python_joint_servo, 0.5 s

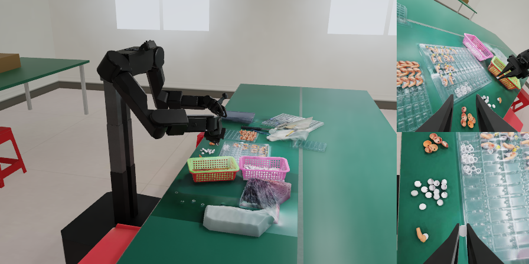R joints -51 17 66 -66 -44 48 47, 456 20 88, -1 53 -85, 100 4 2, 9. L joints -5 -30 13 88 72 -34 -44, 404 313 150, 74 -62 -25, -42 -72 55, 29. Camera 989 -1731 815, -32 88 -34, 94 34 0
right.servo_j([-0.895, 0.292, 1.157, -1.150, -0.761, 0.845, 0.825])
right.gripper.move(0.009)
left.servo_j([-0.089, -0.522, 0.221, 1.531, 1.251, -0.601, -0.760])
left.gripper.move(0.029)

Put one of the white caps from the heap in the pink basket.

right.servo_j([-0.884, 0.322, 1.080, -1.108, -0.804, 0.651, 0.875])
right.gripper.move(0.005)
left.gripper.move(0.030)
